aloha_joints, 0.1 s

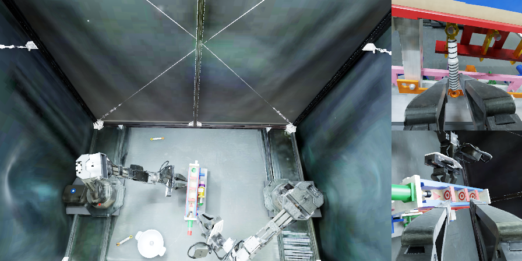R joints 39 13 0 110 -84 -139, -116 -16 275, 69 62 -36, 56 -15 82, 22. L joints 16 11 55 22 -58 -14, 51 31 119, -7 -98 -16, -99 5 10, 10. Camera -219 19 1244, 45 -2 -89, 1 -100 2
[0.275, 0.186, 0.968, 0.391, -1.014, -0.250, 0.16, 0.685, 0.226, 0.001, 1.923, -1.461, -2.420, 0.35]

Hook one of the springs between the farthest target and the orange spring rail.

[0.275, 0.226, 0.991, 0.380, -1.070, -0.230, 0.00, 0.685, 0.226, 0.001, 1.923, -1.461, -2.420, 0.34]
